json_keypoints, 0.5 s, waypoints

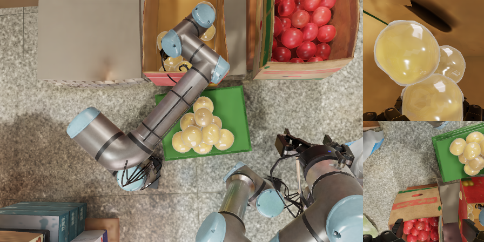R 261 -226 514, 46 -1 -89, 0 100 -1, 87. L 529 194 73, -22 40 -89, -42 78 46, 77. Camera 212 4 1205, 5 10 -99, 16 -98 -9
{"right": {"points": [206.7, -224.5, 620.3, 261.6, -279.3, 514.1, 261.4, -171.8, 513.0]}, "left": {"points": [555.8, 145.8, 179.2, 508.4, 231.8, 94.8, 549.6, 155.9, 50.3]}}

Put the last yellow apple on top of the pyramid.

{"right": {"points": [206.7, -224.5, 620.3, 261.6, -279.3, 514.1, 261.4, -171.7, 513.0]}, "left": {"points": [510.9, 87.9, 361.7, 508.6, 120.6, 242.8, 534.4, 69.6, 242.0]}}
